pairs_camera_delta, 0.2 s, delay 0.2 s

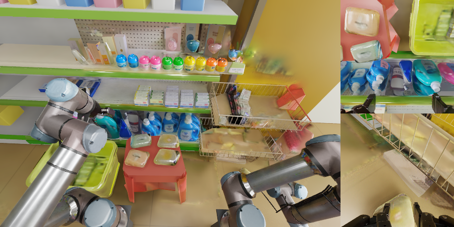R 651 460 1122, -20 11 97, 76 -61 23, 39. L -336 11 751, -1 27 96, -100 -4 1, 88. Camera 1320, 2 -69 -72

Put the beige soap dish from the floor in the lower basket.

R: position x=+22 y=+128 z=+28 rotation rx=-7.4 ry=+10.0 rz=+28.5 grip=+1
